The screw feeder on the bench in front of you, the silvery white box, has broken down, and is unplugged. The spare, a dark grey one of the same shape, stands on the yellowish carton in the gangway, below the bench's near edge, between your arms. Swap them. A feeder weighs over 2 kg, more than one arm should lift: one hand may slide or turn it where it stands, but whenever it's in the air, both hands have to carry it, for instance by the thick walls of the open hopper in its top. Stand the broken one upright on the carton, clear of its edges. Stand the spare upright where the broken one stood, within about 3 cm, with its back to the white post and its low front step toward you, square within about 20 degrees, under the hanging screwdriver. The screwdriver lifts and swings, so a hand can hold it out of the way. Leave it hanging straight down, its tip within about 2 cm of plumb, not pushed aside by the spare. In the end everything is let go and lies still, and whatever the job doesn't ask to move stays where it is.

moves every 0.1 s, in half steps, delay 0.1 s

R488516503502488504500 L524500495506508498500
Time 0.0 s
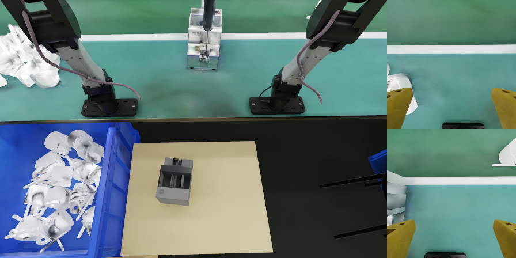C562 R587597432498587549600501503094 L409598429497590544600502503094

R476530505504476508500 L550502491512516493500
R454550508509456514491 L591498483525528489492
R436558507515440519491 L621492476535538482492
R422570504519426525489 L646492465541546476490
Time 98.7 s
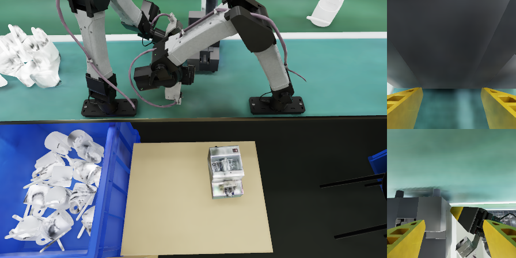C562 R487654396509568573401500512070 L489661431589545495497495400069

L423446512514502499500
L437448521520504497500
L465460528526504495500
L483472529526504495500
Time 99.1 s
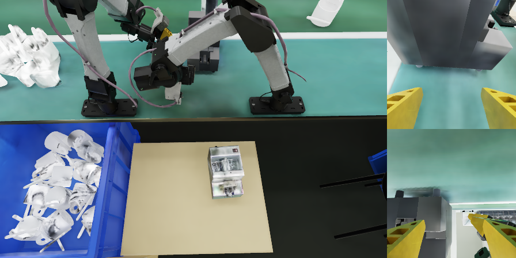C562 R487654396509568573401500512070 L477655430589545495498493400069

L493482522518502497500
L495484522512500497500
L495486522510498497500
L495486522508498500500
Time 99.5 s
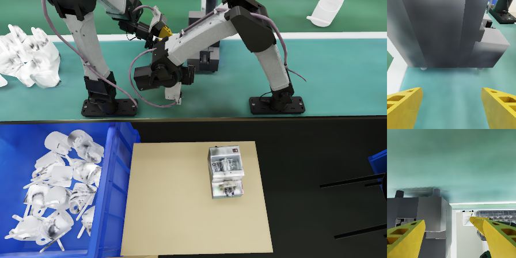C562 R487654396509568573401500512070 L477655430589544495495498400069

L495490516506498500500
L497494510
L498498504
hold
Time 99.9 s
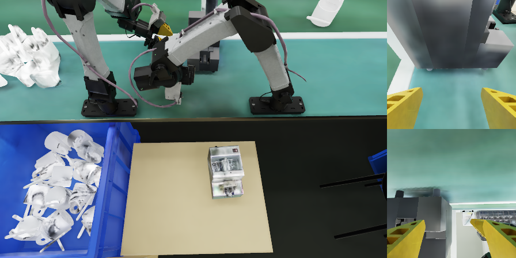C562 R487654396509568573401500512070 L477653432590544497496500400069

hold
hold
hold
hold
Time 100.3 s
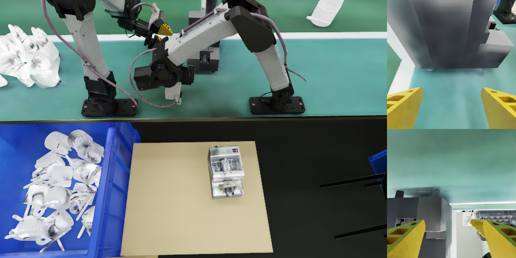C562 R487654396509568573401500512070 L477653433590544497496501400069

hold
hold
hold
hold
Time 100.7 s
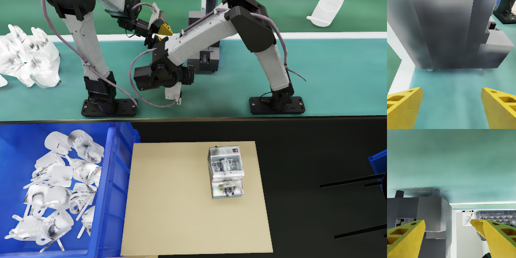C562 R487654396509568573401500512070 L477653433590544497496501400069

hold
hold
hold
hold
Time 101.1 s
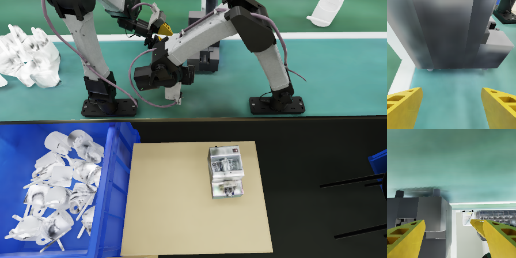C562 R487654396509568573401500512070 L477653433590544497496501400069

done
